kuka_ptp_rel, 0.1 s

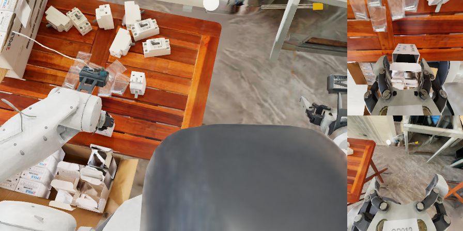R joints -100 -78 94 -127 -77 -4 64, 456 -241 202, 81 12 -57, 14 -99 0, 126. L joints 88 -35 -58 -115 37 35 -68, 328 311 80, 23 3 -97, -1 -100 -3, 78. Camera 31 43 1138, 31 7 -95, 21 -98 0

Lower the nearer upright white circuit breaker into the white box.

R: PTP_REL {A1 -1.46, A2 0.59, A3 0.58, A4 -0.26, A5 2.27, A6 -2.34, A7 -1.57}
R: GRIP(86.7)
L: PTP_REL {A1 -0.48, A2 0.95, A3 -0.60, A4 -1.49, A5 -0.49, A6 0.69, A7 -1.68}
L: GRIP(78.2)
